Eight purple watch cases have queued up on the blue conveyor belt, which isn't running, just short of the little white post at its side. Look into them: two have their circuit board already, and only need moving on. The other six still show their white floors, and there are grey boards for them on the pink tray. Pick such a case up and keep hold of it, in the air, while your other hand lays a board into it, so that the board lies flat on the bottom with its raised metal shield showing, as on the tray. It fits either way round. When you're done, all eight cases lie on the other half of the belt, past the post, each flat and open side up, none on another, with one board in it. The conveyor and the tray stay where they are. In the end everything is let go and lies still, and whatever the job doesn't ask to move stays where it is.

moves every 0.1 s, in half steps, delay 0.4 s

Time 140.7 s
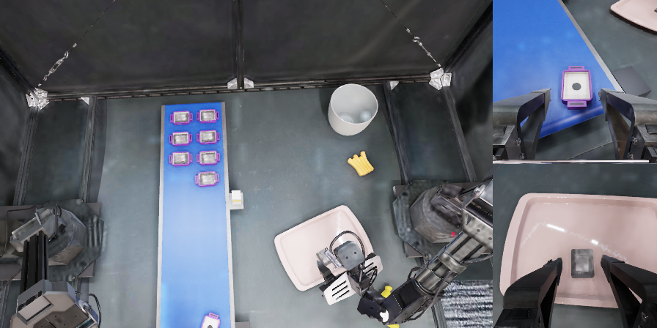C568 R547748296461569561586503551041 L476741252524552582404498529052

L502492500
L502494500
hold
hold
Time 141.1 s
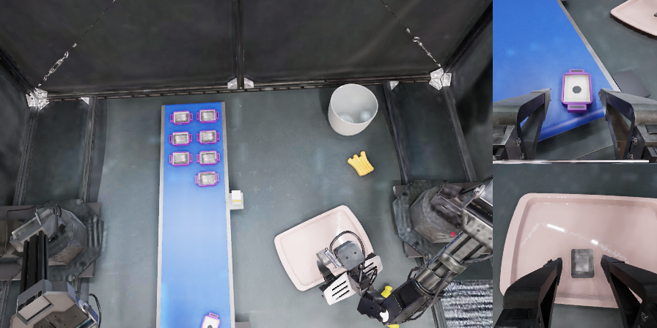C568 R547748296461569561586503551041 L476740252524551583404499529052

hold
hold
hold
R500516498500502500500 L502510506
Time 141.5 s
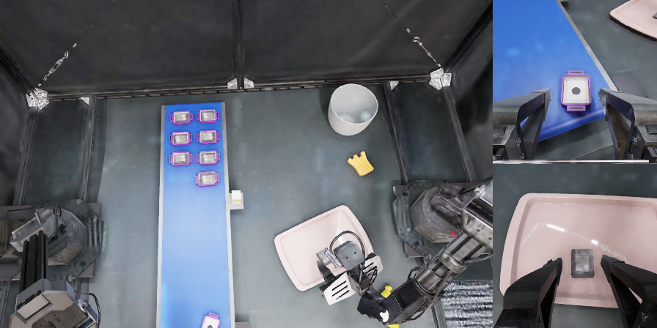C568 R547748296461569561586503551041 L476740252525551582404499529052

R504532498 L503522510
R502530498 L505530516
R500520498 L505536520
R500510500 L505532520
R500504502 L501528518
L497526514
L497524514504500504500
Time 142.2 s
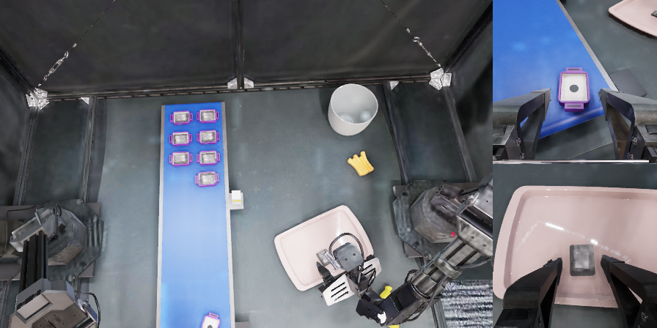C568 R547752295462569562586503550041 L477741252526552581405502530052

L497520512504500504500
L497520510504498504500
L497518510504498504500
L497516510504498504500
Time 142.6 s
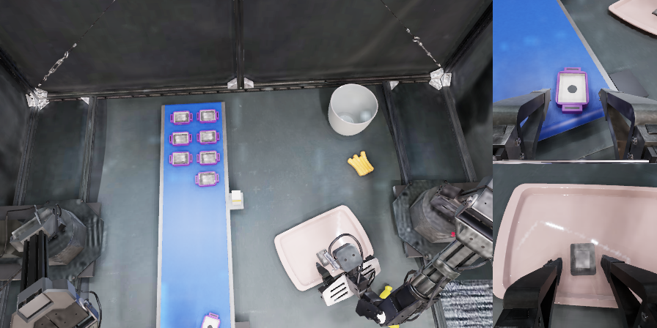C568 R547752295462569562586503551041 L478743253526553581405502530052

R502502502500502500481 L497514510504498504476
R500502502500502500481 L497510508504500502476
R502502500500502500489 L498506506502500502487
R502502502500502500495 L498506502502500502492
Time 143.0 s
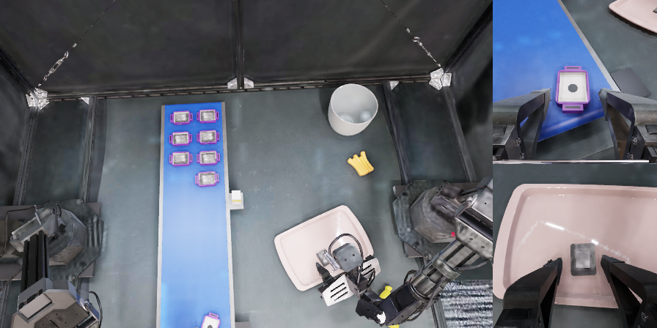C568 R547752295461569562586503551041 L478744253526553581405502530052

R500502500500500500495 L498504502500500502492
R500502500500500500495 L498506502500500502492
R502502500500500500505 L498506500
hold
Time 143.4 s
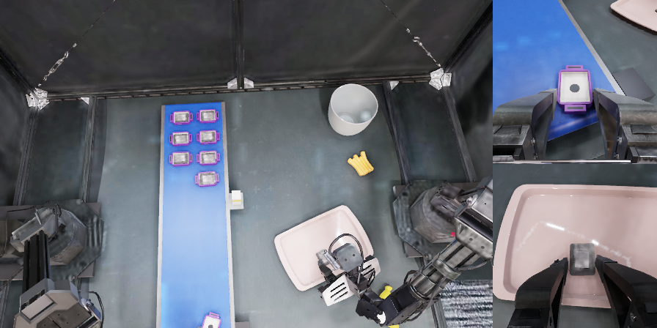C568 R547752295461568562586503551028 L478745254526552582404501529037

R502484500 L498490500
R502466500 L498480500
R500446500500496500500 L500460500
R496432498500492502500 L500442500496504502490
R492400495500476504500 L502418524483520509490
R492374495500460504500 L505404546473534516490
R452380499496446500500 L507426573466548524490
R413398506494438496500 L508454587462556525490
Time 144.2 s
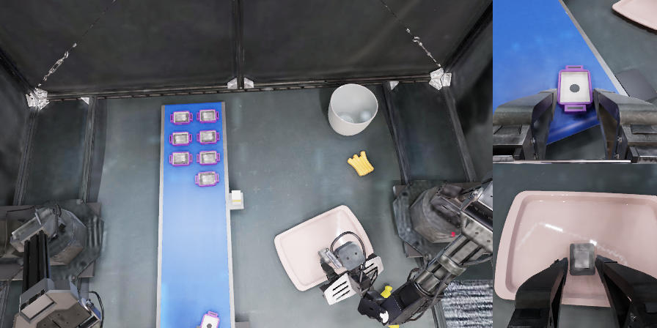C568 R548748296462568562586502551028 L477744255524552582405498530037

R374438517492434495500 L506478581462564521490
R352464518490432501500 L505484569465570516490
R339476513491434509500 L504486556468574506490
R337474513495438516500 L505486548468574498490
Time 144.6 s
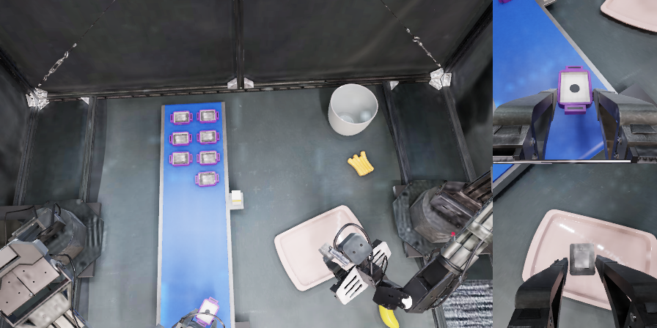C568 R544730295449570550570500572028 L477733264532567567415490551037

R339478511499454516500 L505488546473576486490
R343478513499470514500 L507486547476576476490
R371478509499484512500 L508486551482572465490
R397476507497494510500 L508486555487566455490
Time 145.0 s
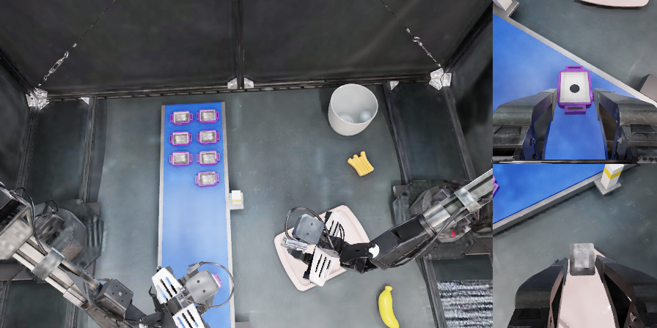C568 R517727300435573520531501595028 L477732279547583530451496587037

R436474502497498508500 L505484567498554448490
R464472497497498508500 L505484577506546444490
R480474495497498508500 L507484575507524452490
R482472497497498508500 L505488569509510465490
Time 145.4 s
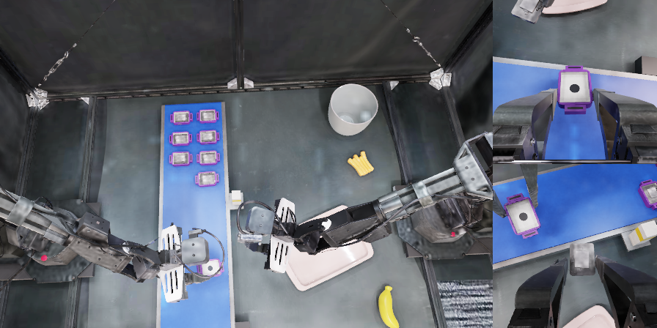C568 R496727303430571512519501598028 L477731290566575496495510599037

R484474497500498506500 L506494534505506480490
R484472499499498508500 L505496510501504490490
R488480499 L506496496
R492482499 L505498492
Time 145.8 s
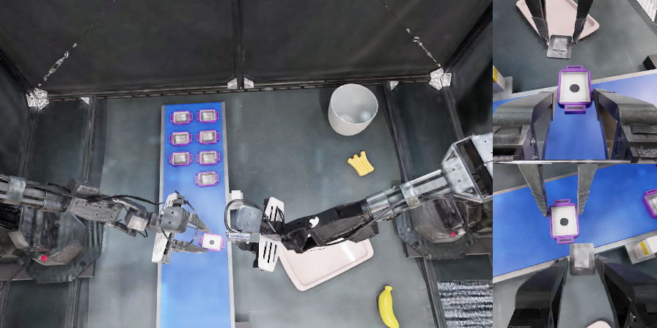C568 R493727303430571512519502598028 L477730303581557485516503599037

R496486500 L506498494
R498490500 L504498494
R498492500 L504498496
R498494500 L504496496
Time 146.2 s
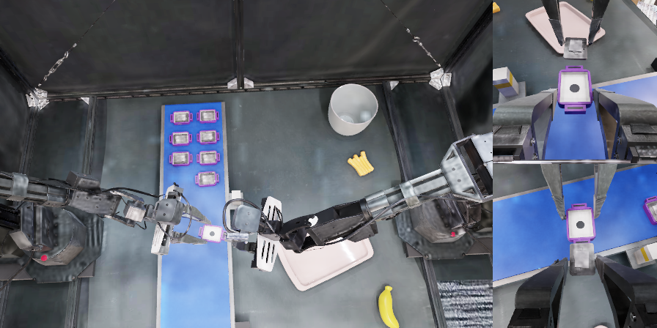C568 R491725303429569511518502598028 L477729306584552485517501599037

L504496498
L504496498
hold
L504498500
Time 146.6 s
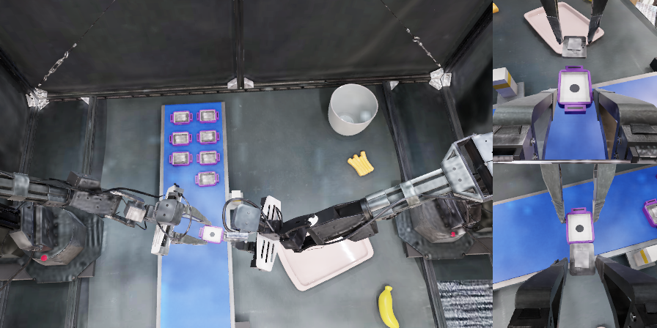C568 R491724303428569511517503598028 L477730306584552484518501598037

L504498500
L502496500
L502496500
L502496500
L502496500
hold
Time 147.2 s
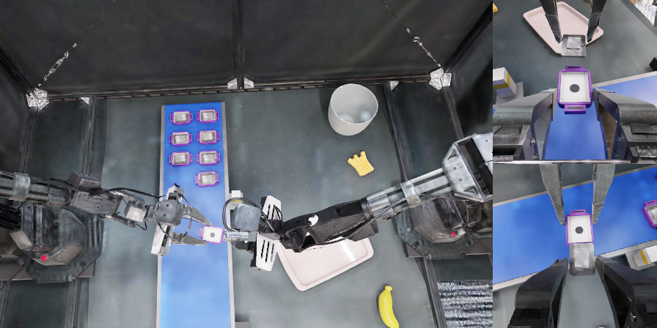C568 R491724303428568511518503598028 L477730305584552484518501598037

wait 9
R484504501
R466502506
R453510509500496498500
R449518510
R455524509500496498500
R466528506
R482522501
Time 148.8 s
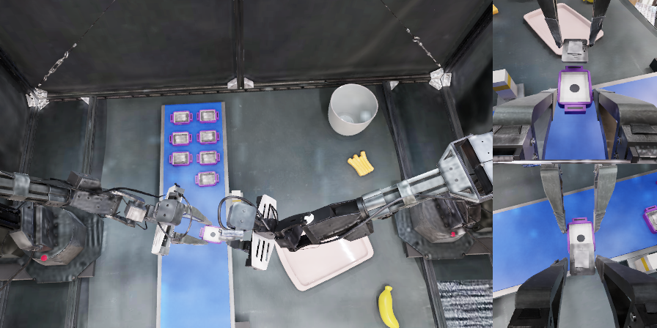C568 R487723303427568511517503598028 L478729306584552484518500598037

R492516497
R496510498
R498510498
R500508498
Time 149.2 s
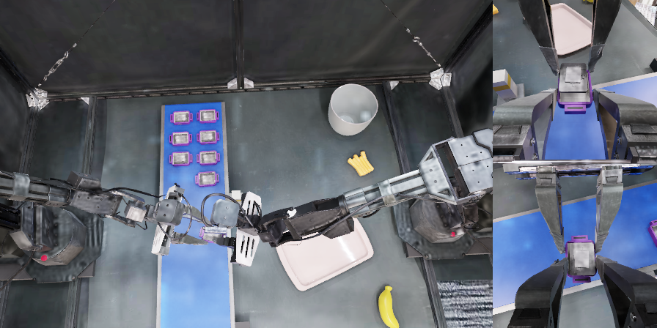C568 R480725305427568509516504599028 L478729306584552484518500598037

R500510498
R500508498
R500504498
hold
hold
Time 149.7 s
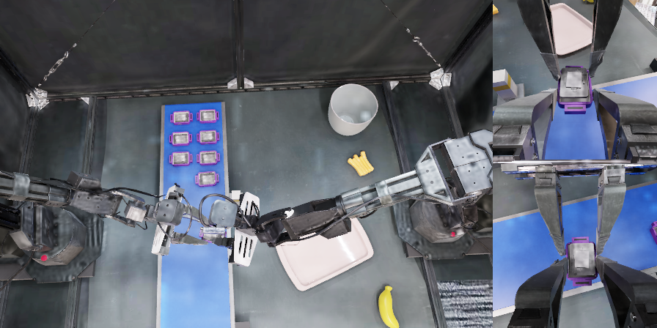C568 R480726305427568509516504599028 L478729306584552484518500598037

hold
R500500500500498500514
R500500500500498500506
hold
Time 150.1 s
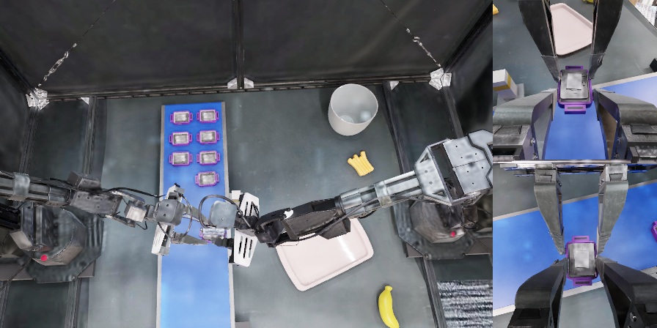C568 R480727305428569509515503599028 L478729306584552484518500598037

hold
hold
hold
hold
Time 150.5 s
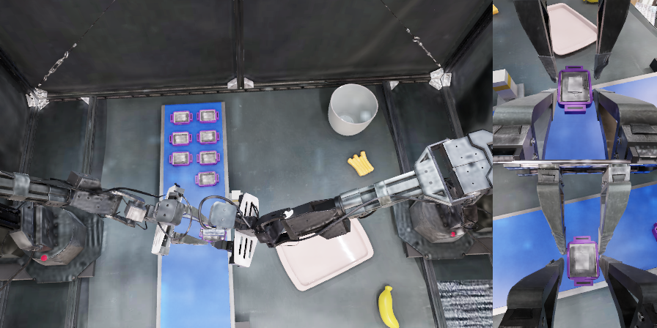C568 R479727305428568508514503599036 L478729306584552484518500598037

hold
hold
hold
hold
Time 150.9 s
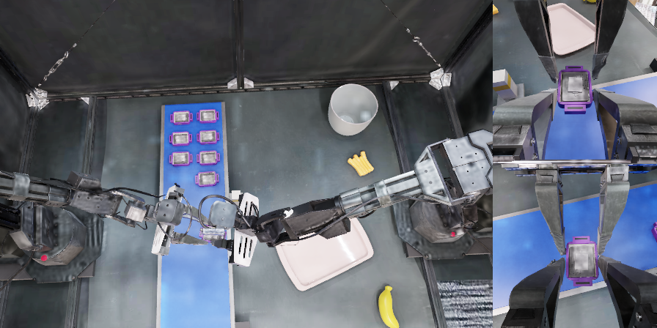C568 R479727305428568509515503599034 L478729306584552484518500598037

hold
R520488495
R541472491
R561434490502502504529 L486502521502496500490
R573406487503502508529 L473502542502490498490
R603428491502500504517 L446506582502480496490
R629464497 L426512609502474496490
R644492502496500496500 L415514624502470498490
R648500502 L411514624502470500490
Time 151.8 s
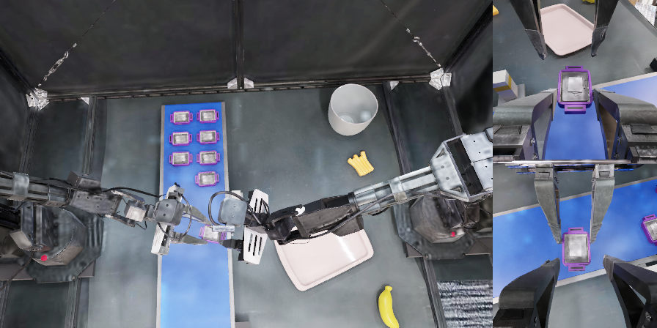C568 R486720306427568510516502599053 L477729307585551485518500598037

R648506502 L414524610500476502490
R648508502498498496500 L419534601498480502490
R644510504 L442550562494492506490
R642512506 L464560532491500507490
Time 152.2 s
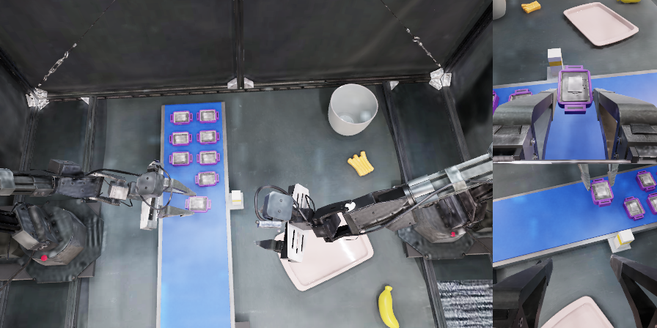C568 R508713306427567510516503599062 L466729326587549499502497600037

R614516504 L484560505491506507490
R588518504 L492552501496504504490
R550518503 L496542502
R522516502 L496534502
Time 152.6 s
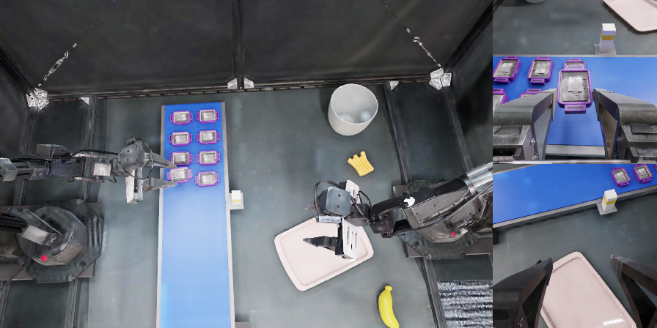C568 R533711307426567509515504599062 L455734343586550509491498600037

R508516501 L496522500
R504516498 L494512500
R502514498 L494506500498498500514
R502514498 L494504498498498500510
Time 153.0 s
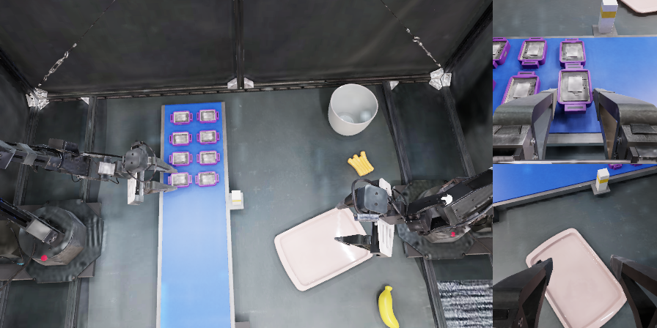C568 R547711307426567508515505599062 L454743343585552505495499600037

R502514498 L494504498498498500506
R502510498 L494506498
R500506500 L494506498
L494504496
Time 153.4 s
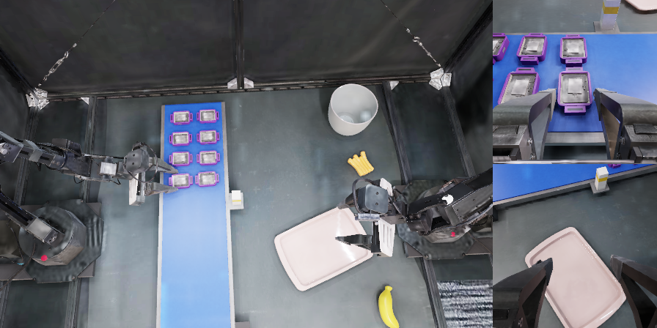C568 R547712307427567508515504599062 L454744344586551505494500600043

L496504494
L496502496
hold
hold
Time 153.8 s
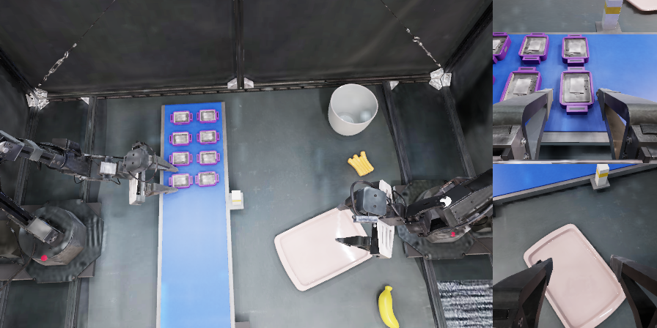C568 R547713307428569508515504599062 L454744344586551506494500600046

hold
hold
L500484500
L500470498
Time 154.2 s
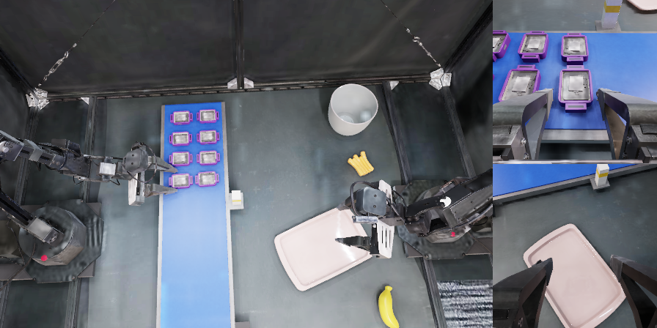C568 R547713307428569509515504599062 L454744344586551506493500600046

L500456502
L500450502
L494436500502496502516
L486426499502490504516
L474422494506484506509
L465426488505480508500
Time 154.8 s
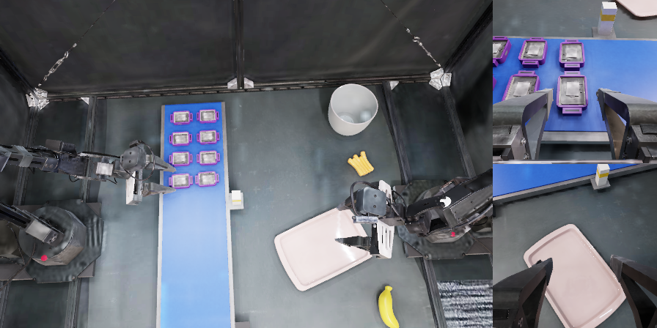C568 R547713307428568508515504599062 L453740343586552504493502600046

L456434477508478505500
L450440474510476501500
L452448475510480497500
L455452479509488493500
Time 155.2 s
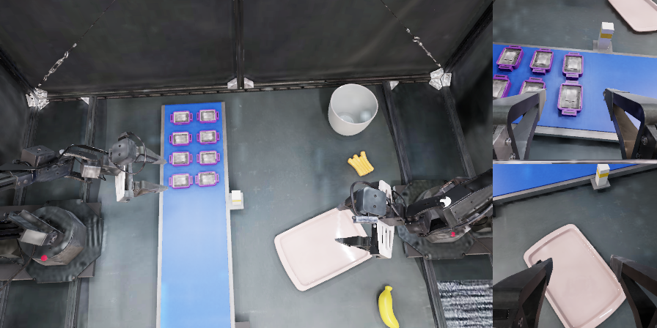C568 R547713307428568508515504599062 L448726341583555512482505598062

L473470488506494496500
L486488503502494498500
L500494504
L502494506
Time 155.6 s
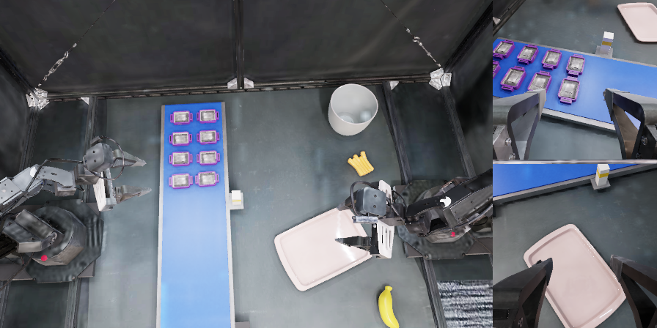C568 R547713307428568508515504599062 L441718336581553523472502596062

L501492508
L503492508
L503492508
L502494504
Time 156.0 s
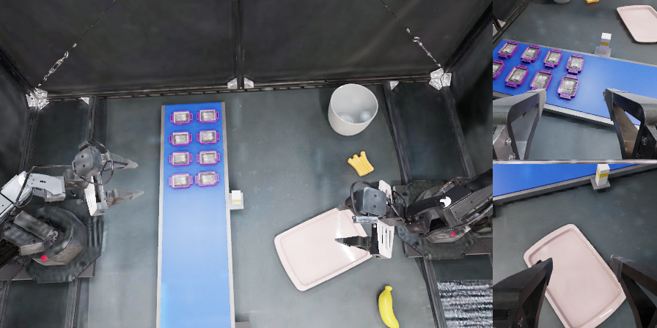C568 R547713307428568508515504599062 L438716334581552525470500595062

L502496502
L502494502
L502494502
L502496502
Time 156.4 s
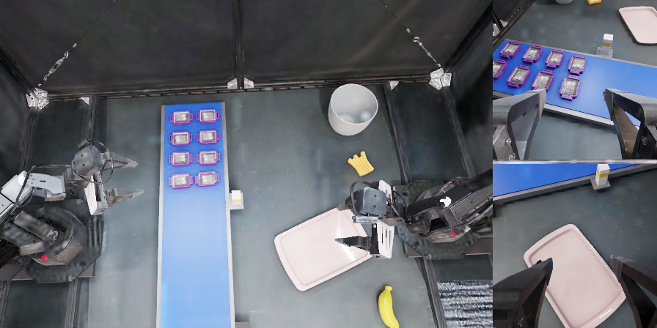C568 R547713307428568508515504599062 L438716335581552526469501595062

hold
hold
hold
hold
